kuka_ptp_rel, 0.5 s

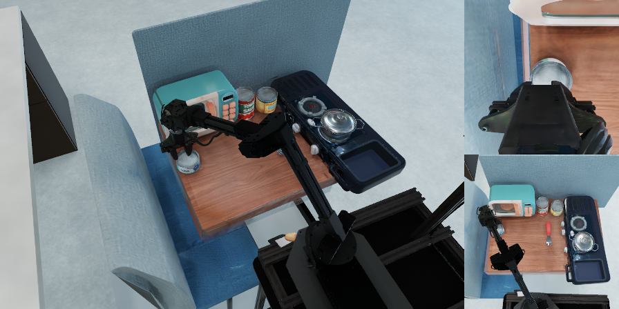R joints 32 36 -21 0 70 27, 369 238 63, 1 2 -100, 9 -100 -2, 25. Camera -198 291 752, 58 -20 -78, -34 -94 0

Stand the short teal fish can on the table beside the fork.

PTP_REL {A1 1.45, A2 1.53, A3 -2.08, A4 -0.06, A5 0.50, A6 1.49}
GRIP(23.8)
